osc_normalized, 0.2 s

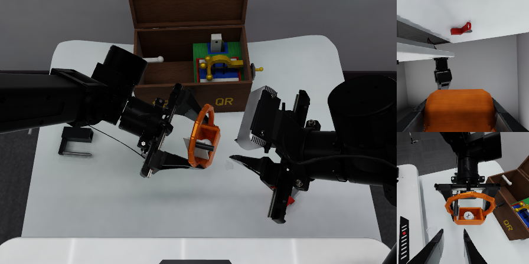R 179 -64 255, 32 76 -56, 93 -36 5, 23. L 230 -19 158, -32 -88 -36, 93 -36 5, 72. Camera 5 2 691, 43 -2 -90, -5 -100 0

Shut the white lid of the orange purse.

[0.024, 0.062, -0.037, 0.003, -0.005, -0.001, 0.49, 0.000, 0.000, 0.000, 0.000, 0.000, 0.000, -0.40]
